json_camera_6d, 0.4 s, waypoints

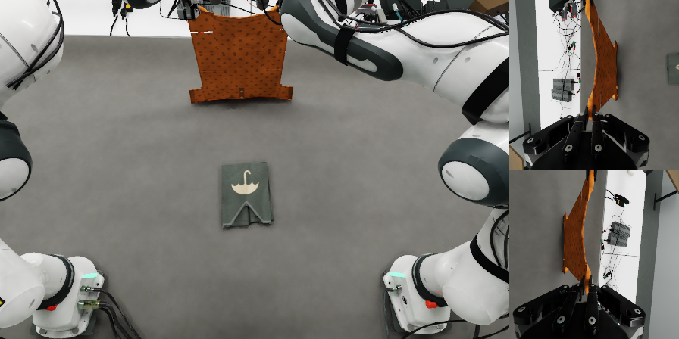R 70 -442 827, -15 -12 98, -5 -99 -13, 11. L -159 -434 819, 3 -4 100, 4 100 3, 12. Camera 1023, 3 -39 -92
{"right": {"position": [0.070, -0.442, 0.827], "rotation": [-0.988, 0.066, -0.139, -0.048, -0.990, -0.130], "gripper": 0.011}, "left": {"position": [-0.159, -0.434, 0.819], "rotation": [0.999, -0.041, -0.034, 0.042, 0.999, 0.035], "gripper": 0.012}}

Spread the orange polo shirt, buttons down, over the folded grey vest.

{"right": {"position": [0.072, -0.417, 0.810], "rotation": [-0.988, 0.064, -0.142, -0.048, -0.993, -0.111], "gripper": 0.000}, "left": {"position": [-0.157, -0.409, 0.802], "rotation": [0.998, -0.046, -0.034, 0.047, 0.999, 0.023], "gripper": 0.000}}
